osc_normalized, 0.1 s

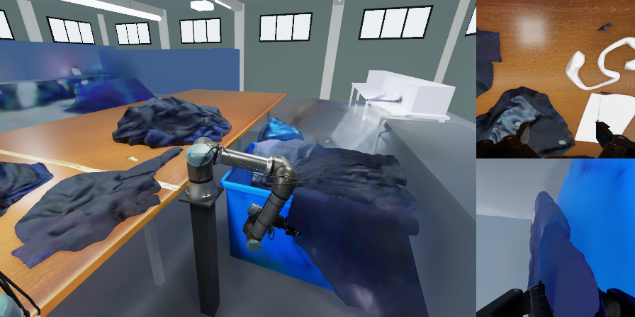R -466 -659 -319, -91 -17 -38, 18 -98 0, 44. L 379 430 402, 46 -1 -89, 0 100 -1, 88. Camera -480 445 600, 31 -86 -40, -94 -34 0

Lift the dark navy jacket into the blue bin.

[0.001, 0.045, 0.175, 0.004, -0.019, -0.012, 0.88, 0.000, 0.000, 0.000, 0.000, 0.000, 0.000, -1.00]
